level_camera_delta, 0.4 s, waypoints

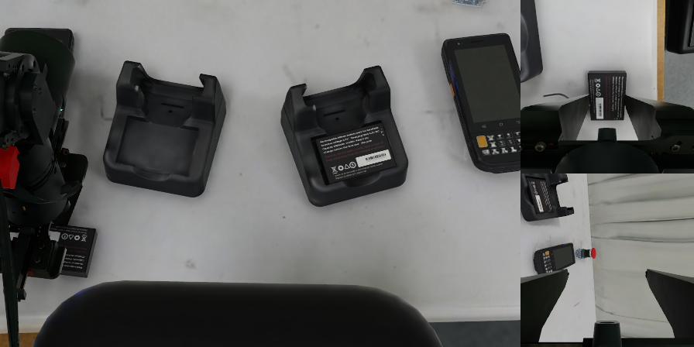R 233 630 354, -31 23 92, 5 -97 25, 83. L -193 829 407, 0 100 0, -13 0 -99, 46. Camera 849, 0 87 50, 100 0 0

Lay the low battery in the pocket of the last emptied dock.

R500500500500500500501 L510454510500506500454
